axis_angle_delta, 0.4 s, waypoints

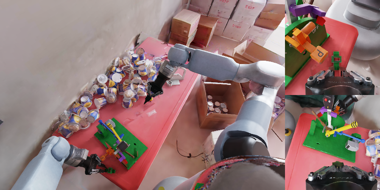R 411 -340 200, 21 61 -76, 94 8 32, 0. L 408 11 26, -46 -23 -86, -45 89 0, 13. Camera 149 61 906, 34 -50 -80, -82 -57 0

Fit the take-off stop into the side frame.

right position: 0.4 1.4 2.0; rotation: 0.80 0.19 -0.57 0.8; gripper: 2.4
left position: 0.3 1.7 1.8; rotation: -0.54 -0.02 0.84 0.1; gripper: 0.0
